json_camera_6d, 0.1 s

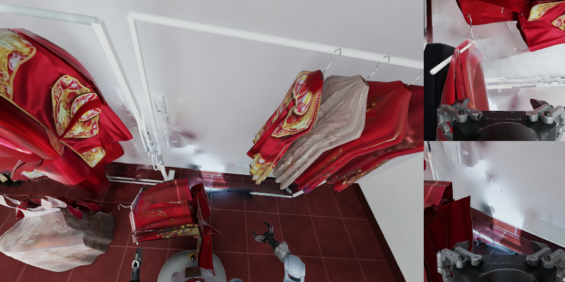R 309 576 1087, -44 -31 84, 88 -34 34, 104. L -489 721 1075, -6 -84 54, 16 -54 -82, 104. Camera 1922, 11 -55 -83
{"right": {"position": [0.309, 0.576, 1.087], "rotation": [-0.184, -0.889, -0.420, 0.878, -0.341, 0.337], "gripper": 0.104}, "left": {"position": [-0.489, 0.721, 1.075], "rotation": [-0.985, -0.043, -0.169, 0.165, -0.544, -0.823], "gripper": 0.104}}

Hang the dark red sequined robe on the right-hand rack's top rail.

{"right": {"position": [0.309, 0.576, 1.087], "rotation": [-0.184, -0.889, -0.420, 0.878, -0.341, 0.337], "gripper": 0.104}, "left": {"position": [-0.492, 0.769, 1.091], "rotation": [-0.989, 0.078, -0.127, 0.048, -0.642, -0.765], "gripper": 0.104}}
